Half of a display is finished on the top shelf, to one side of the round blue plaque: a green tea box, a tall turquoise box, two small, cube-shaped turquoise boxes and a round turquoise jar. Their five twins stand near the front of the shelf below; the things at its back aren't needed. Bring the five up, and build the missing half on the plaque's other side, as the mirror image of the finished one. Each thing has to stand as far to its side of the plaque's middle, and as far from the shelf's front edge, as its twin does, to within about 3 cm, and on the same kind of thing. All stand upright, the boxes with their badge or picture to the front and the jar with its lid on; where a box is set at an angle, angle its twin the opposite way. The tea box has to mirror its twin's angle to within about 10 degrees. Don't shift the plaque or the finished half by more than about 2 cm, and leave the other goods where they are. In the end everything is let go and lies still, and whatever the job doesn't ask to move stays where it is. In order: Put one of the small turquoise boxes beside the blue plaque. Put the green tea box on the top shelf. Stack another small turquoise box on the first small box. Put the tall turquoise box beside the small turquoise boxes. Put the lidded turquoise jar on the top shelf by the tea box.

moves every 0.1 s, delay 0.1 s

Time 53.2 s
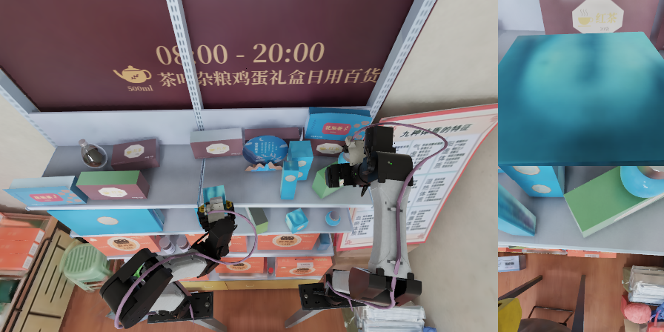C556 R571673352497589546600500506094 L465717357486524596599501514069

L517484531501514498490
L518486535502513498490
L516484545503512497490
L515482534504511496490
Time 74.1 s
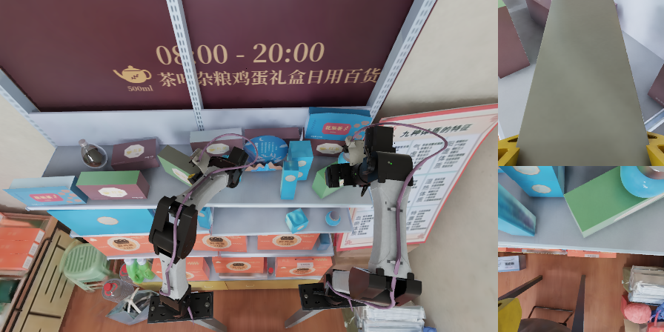C556 R571673352497589546600500506094 L446705383424544549554500584053

L500521504
L499524502498498501490
L498524501497498501490
L498524501497498501490
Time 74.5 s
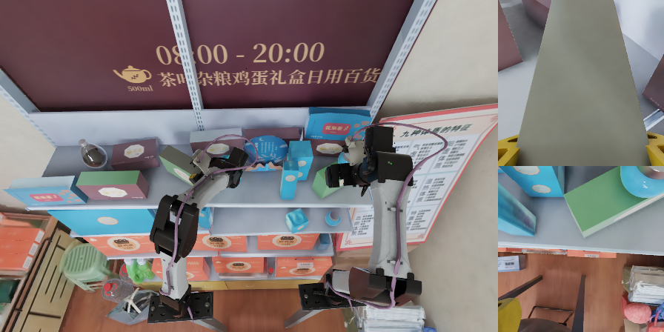C556 R571673352497589546600500506094 L447707384425543550554497584053

L498522500497498501490
L498522500497498501490
L498520500497499501490
L497518499497499501490
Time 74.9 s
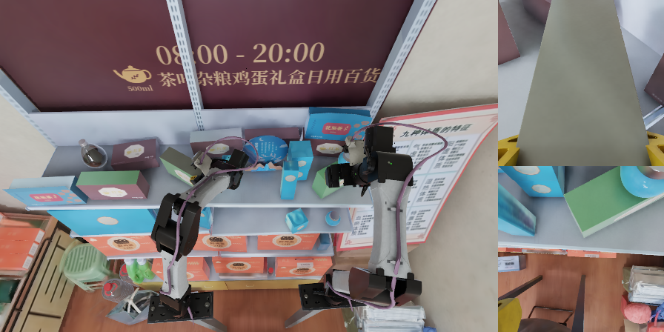C556 R571673352497589546600500506094 L447710384425543549554497584053

L498515499497499501490
L498513500497499501490
L498511500497499502490
L498512499496499502490
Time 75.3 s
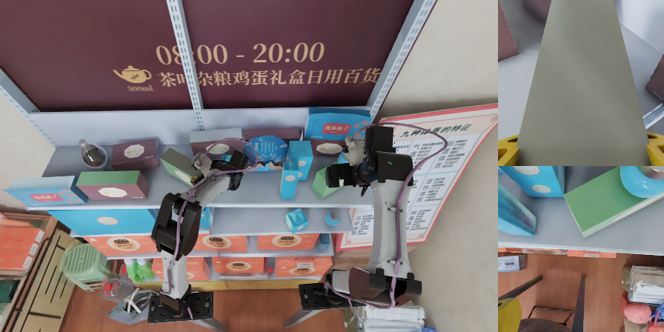C556 R571673352497589546600500506094 L447712384425543550554496584053

L498511499496499502490
L498507499497499501490
L499505499
L499505500
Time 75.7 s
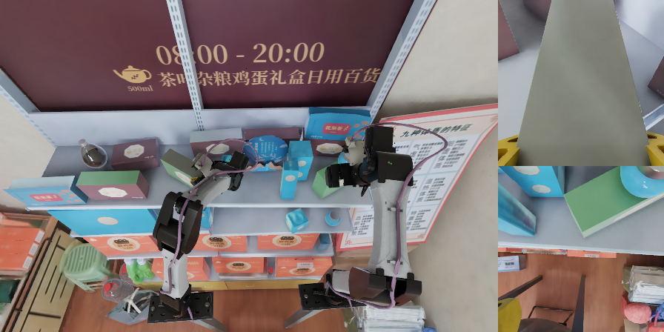C556 R571673352497589546600500506094 L447713385424543549553498585053

L499505499
L499505499
L499505499
L499505499
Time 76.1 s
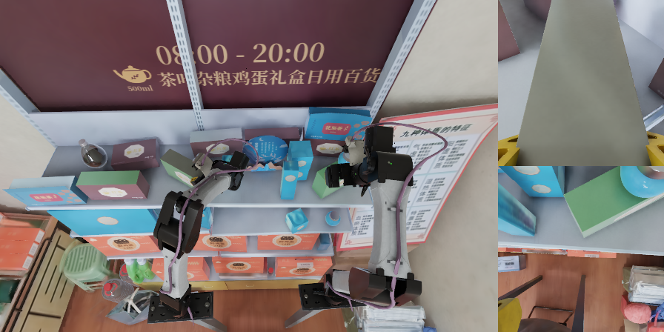C556 R571673352497589546600500506094 L447713385424543548553498585053

L499505499
L499505499
L499504499
L500504499
L500504499
L500503499
L500501499
L500501499499500499524
L500501499499500499524
L501500499499500499517
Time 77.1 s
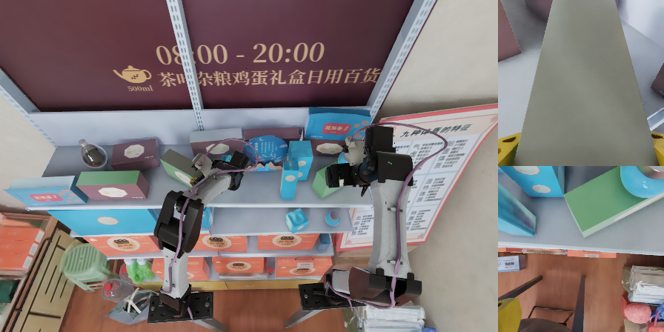C556 R571673352497589546600500506094 L446714385423543547552500585067

L505493499
L506490500
L506490501502502499500
L505490501
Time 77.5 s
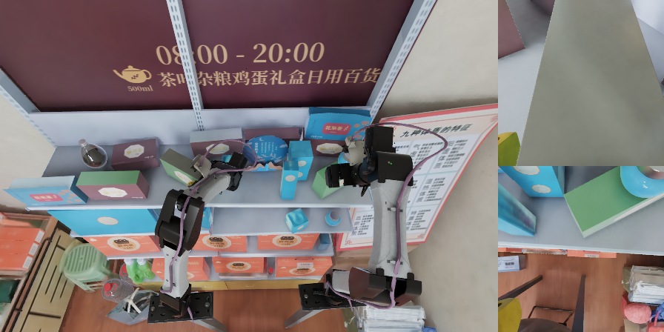C556 R571673352497589546600500506094 L445716384422544545551501586075

L504490501
L504490501
L503490501503501499500
L502491501
L501493502
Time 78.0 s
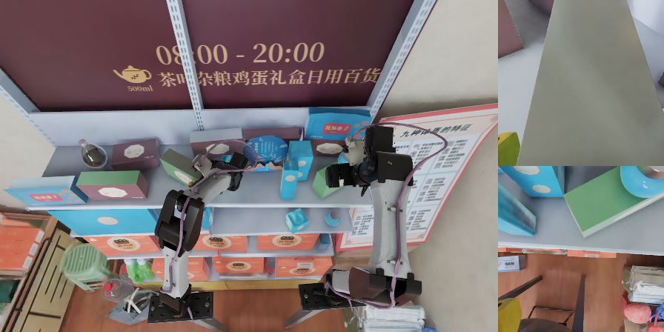C556 R571673352497589546600500506094 L446715384423544546552500586075

L500496502
L501499502
hold
hold
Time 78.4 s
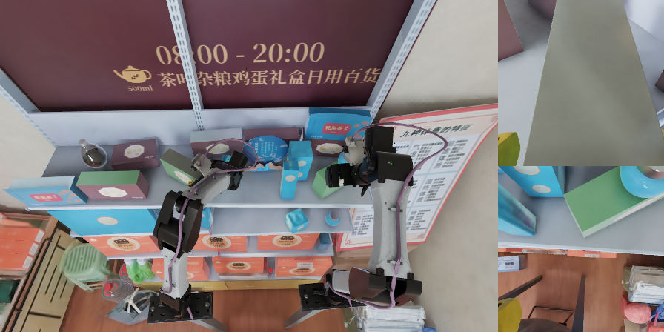C556 R571673352497589546600500506094 L446714384423544547552500585075

hold
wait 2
L505497495499500501508
L511493489498500502508
L515489484498499502514
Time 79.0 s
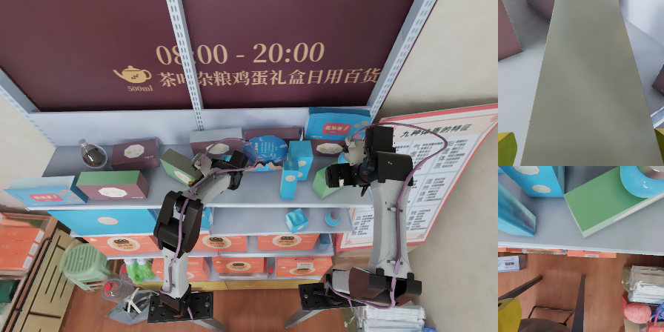C556 R571673352497589546600500506094 L447713384424544548552499585081

L515489479497498503510
L513490477497497504506
L512491475496496505500
L515491472495496506500
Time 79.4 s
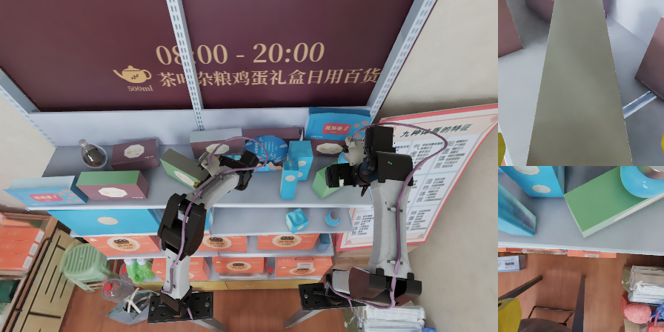C556 R571673352497589546600500506094 L455706380425545549553496584093

L518491469494496506500
L512495472494496507500
L515501472495501504500
L518507471496505502500
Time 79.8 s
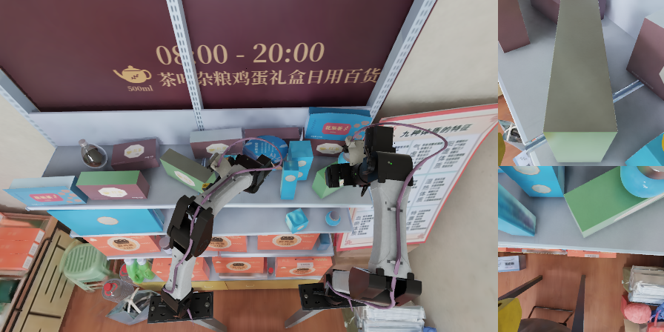C556 R571673352497589546600500506094 L464700374425544550554496584093

L524517471496510501500
L527522470497514500500
L519519478498512498500
L517522480498513498500
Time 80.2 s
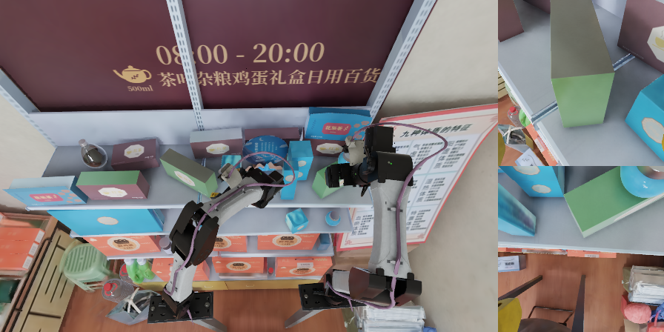C556 R571673352497589546600500506094 L473704366431544558564498577093

L519527480497515499500
L516527481497514500500
L521530483497517500500
L523533485497519499500
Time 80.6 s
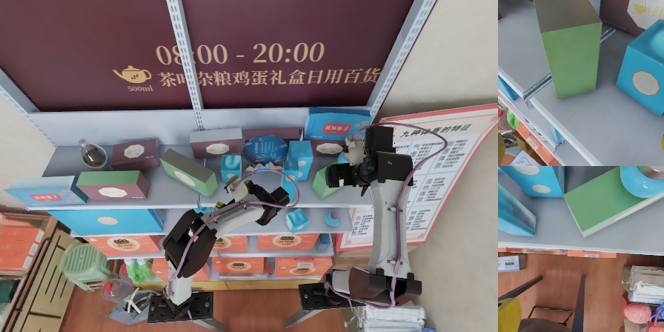C556 R571673352497589546600500506094 L479710359442546567575499566093

L517528488497516499500
L521530490498518499500
L524532492499520498500
L519529492499517499500
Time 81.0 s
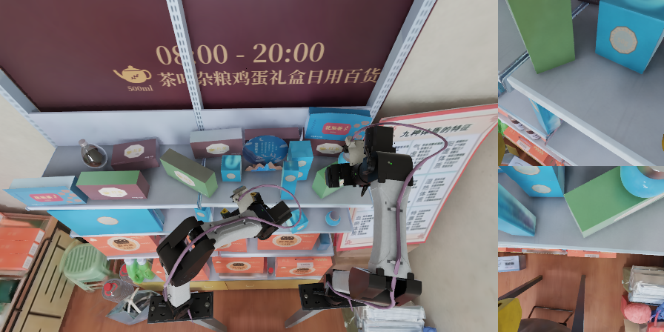C556 R571673352497589546600500506094 L485719355455547576586500551093

L522531494499518498500
L525533496499519498500
L521530496499517498500
L524532497499518498500
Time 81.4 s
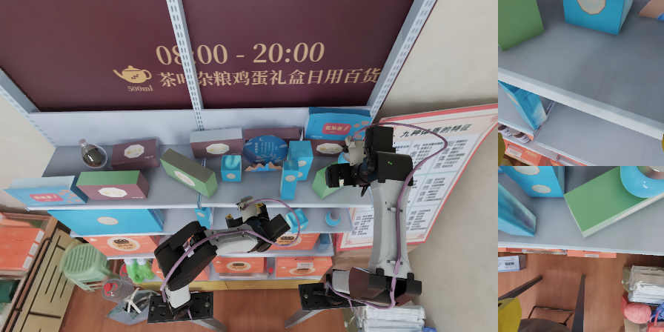C556 R571673352497589546600500506094 L490728352469548582594502534093

L526535499500520497500
L522535499500518498500
L523542499500519500500
L527543501500521499500
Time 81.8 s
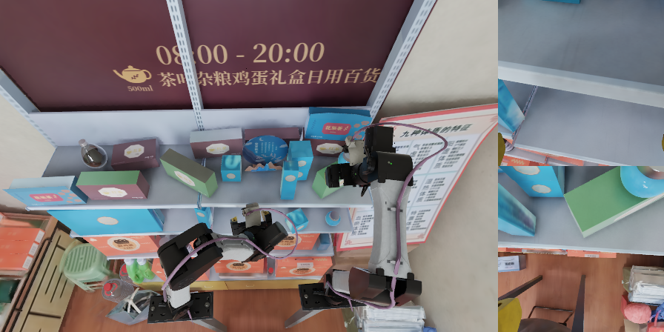C556 R571673352497589546600500506094 L495737351484548586598501518093

L525539500500519499500
L525540500500520498500
L527538501501521497500
L524537501501520497500
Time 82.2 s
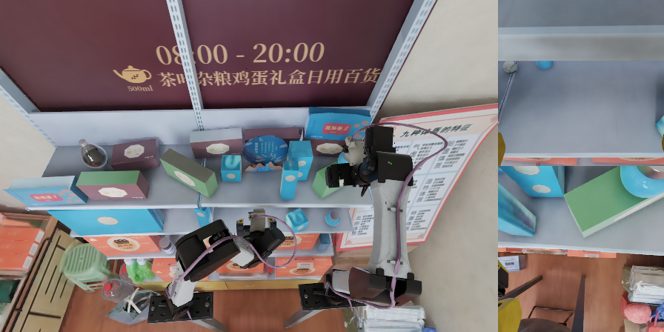C556 R571673352497589546600500506094 L502748352499549587600502500093

L523539501501521497500
L525537502502522496500
L521534503502520496500
L522535503502521496500
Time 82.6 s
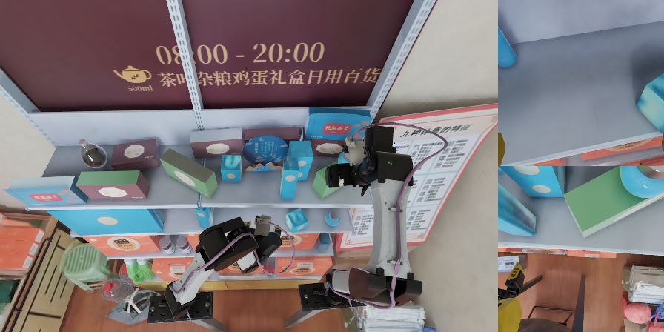C556 R571673352497589546600500506094 L508762352515549586598503480093

L526532504503522494500
L526528504503520494500
L526529503503522494500
L526530502503523494500
